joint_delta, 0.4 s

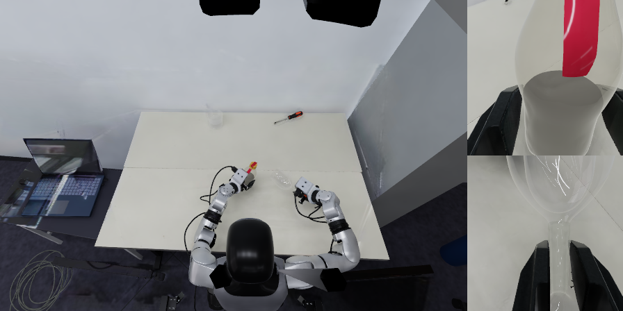R joints -31 -68 14 0 32 34 49, 345 -201 107, 54 52 -66, 79 -58 18, 13. L joints -47 14 -18 12 -11 39 -20, 421 -2 81, 70 -60 -38, -67 -74 -6, 57. Camera -129 32 1043, 57 3 -82, 3 -100 -2

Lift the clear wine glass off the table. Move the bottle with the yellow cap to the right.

R500500500500500500500487 L509453530619503307516459
